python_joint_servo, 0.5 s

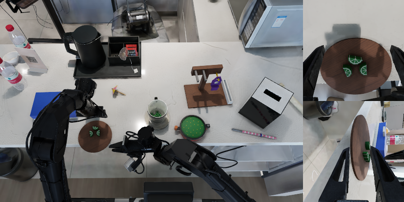R joints 54 149 -73 -57 33 -88, 260 192 27, 0 96 -27, 25 27 93, 27. L joints -7 122 -85 38 0 -6, 398 285 60, 20 -1 -98, -1 -100 1, 86. Camera 2 28 918, 48 1 -88, 1 -100 0
right.servo_j([0.945, 2.595, -1.278, -1.000, 0.582, -1.541])
right.gripper.move(0.027)
left.servo_j([-0.119, 2.137, -1.487, 0.671, 0.002, -0.101])
left.gripper.move(0.086)

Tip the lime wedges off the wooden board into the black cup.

right.servo_j([1.025, 2.761, -1.395, -1.210, 0.507, -1.595])
right.gripper.move(0.026)
left.gripper.move(0.085)
